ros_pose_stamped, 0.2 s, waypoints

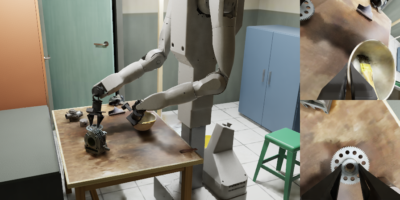R 609 -177 53, 25 31 -92, 77 -64 0, 42. L 397 -73 74, -3 -68 -73, -87 -35 35, 7. Base. Camera 1048 1622 883, -39 -86 -34, -91 41 0
right_pose: {position: {x: 0.6093, y: -0.1769, z: 0.0532}, orientation: {x: -0.886, y: -0.417, z: -0.183, w: 0.086}}
right_gripper: {position: 0.0421}
left_pose: {position: {x: 0.3966, y: -0.0732, z: 0.0737}, orientation: {x: 0.802, y: -0.474, z: 0.173, w: 0.321}}
left_gripper: {position: 0.0069}
base: {forward: 0.0000, left: 0.0000, turn_left: 0.000}

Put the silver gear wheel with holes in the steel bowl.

right_pose: {position: {x: 0.6098, y: -0.1789, z: 0.0636}, orientation: {x: -0.886, y: -0.417, z: -0.184, w: 0.085}}
right_gripper: {position: 0.0000}
left_pose: {position: {x: 0.3966, y: -0.0773, z: 0.0695}, orientation: {x: 0.799, y: -0.475, z: 0.177, w: 0.324}}
left_gripper: {position: 0.0000}
base: {forward: 0.0000, left: 0.0000, turn_left: 0.001}
